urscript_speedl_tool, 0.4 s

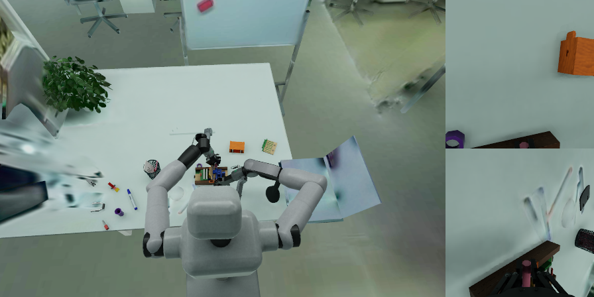R -35 1301 543, -71 71 -3, -71 -71 -1, 11. L -40 1302 674, 25 97 2, 97 -25 3, 13. Camera 1345, 0 86 52, 100 0 0

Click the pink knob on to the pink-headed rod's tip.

speedl(in_tool([0.000, 0.001, 0.000, 0.00, 0.00, 0.00]), a=5) # right
rq_move(132) # right
speedl(in_tool([0.000, 0.000, -0.002, -0.01, -0.02, 0.01]), a=5) # left
rq_move(127) # left
